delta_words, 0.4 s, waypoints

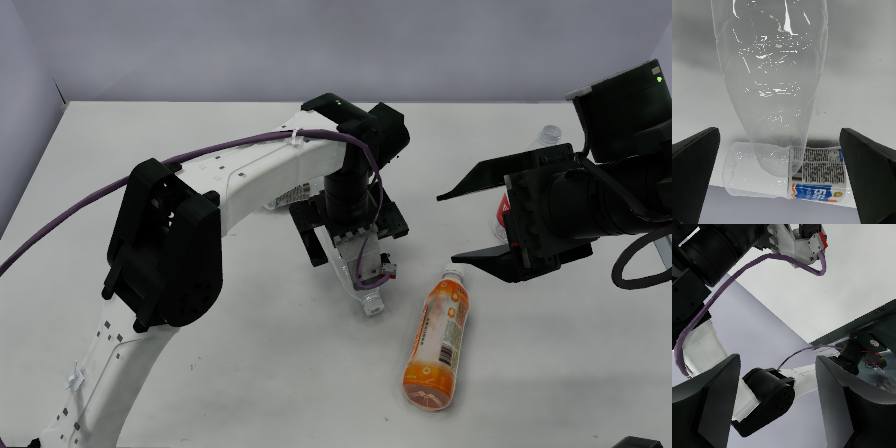R 124 399 320, -44 76 49, 23 62 -76, 56. L 6 639 507, 5 100 6, -93 7 -35, 91. Camera 709, 0 78 63, 100 0 0

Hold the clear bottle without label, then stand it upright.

R tipaway 0 open 1 L right 6 down 36 away 4 tipright 1 open 1
